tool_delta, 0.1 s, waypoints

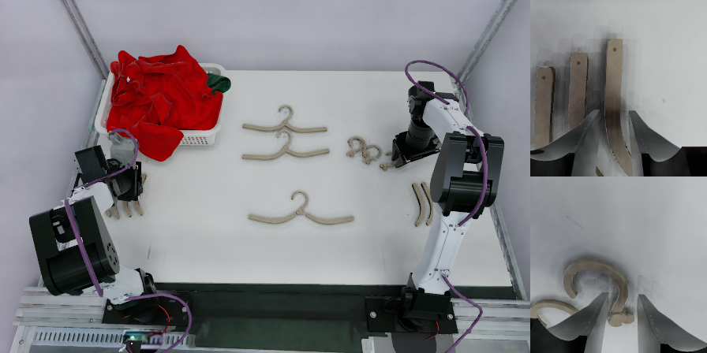R 367 924 559, 17 99 4, 22 0 -98, 24. L -364 922 481, 11 75 66, 99 -1 -15, 25. Camera 947, -1 87 48, 100 1 0

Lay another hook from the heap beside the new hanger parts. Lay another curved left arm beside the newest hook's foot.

R498501506500500501499 L498498504501501501499
